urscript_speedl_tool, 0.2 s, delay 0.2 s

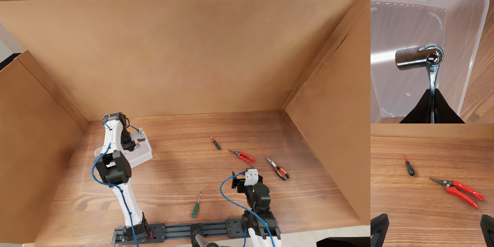R 271 768 279, -1 39 92, 100 -4 3, 94. L -336 766 427, 6 99 -9, 52 -11 -85, 5. Camera 900, -2 78 62, 100 3 0

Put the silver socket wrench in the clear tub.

speedl(in_tool([0.000, 0.000, 0.000, 0.00, 0.00, 0.00]), a=5) # right
rq_move(0) # right
speedl(in_tool([-0.034, -0.041, 0.126, -0.07, -0.02, 0.05]), a=5) # left
rq_move(255) # left
